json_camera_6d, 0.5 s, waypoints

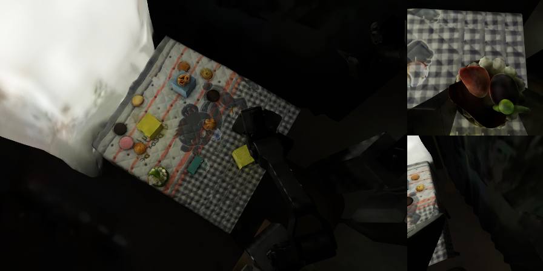R 406 -255 827, -50 -43 75, 77 -62 15, 86. L 199 -18 1001, 27 -25 93, 87 48 -12, 50. Camera 1026, 0 -24 -97
{"right": {"position": [0.406, -0.255, 0.827], "rotation": [-0.403, -0.656, -0.638, 0.768, -0.622, 0.154], "gripper": 0.086}, "left": {"position": [0.199, -0.018, 1.001], "rotation": [0.416, -0.840, -0.348, 0.869, 0.480, -0.119], "gripper": 0.050}}

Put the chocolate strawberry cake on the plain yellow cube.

{"right": {"position": [0.406, -0.254, 0.826], "rotation": [-0.402, -0.656, -0.639, 0.768, -0.622, 0.155], "gripper": 0.086}, "left": {"position": [0.080, -0.060, 0.989], "rotation": [0.025, -0.956, -0.293, 0.999, 0.030, -0.013], "gripper": 0.008}}
